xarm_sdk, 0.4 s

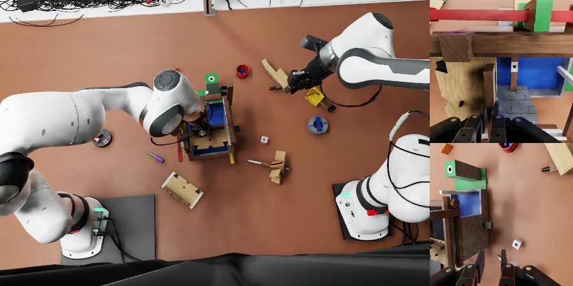R 352 -259 272, -4 50 -87, 7 -86 -50, 25. L 264 38 192, 3 -27 -96, 100 8 1, 11. Camera -165 28 1171, 35 -1 -94, -6 -100 -1
right.set_servo_cartesian([351.5, -259.2, 272.4, -150.0, -0.1, 4.3])
right.set_gripper_position(244)
left.set_servo_cartesian([264.0, 38.1, 192.5, 179.6, 15.8, 94.2])
left.set_gripper_position(103)

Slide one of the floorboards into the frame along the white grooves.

right.set_servo_cartesian([351.3, -259.0, 272.6, -150.0, -0.1, 4.3])
right.set_gripper_position(242)
left.set_servo_cartesian([313.3, 41.5, 192.6, 179.9, 15.6, 94.1])
left.set_gripper_position(4)
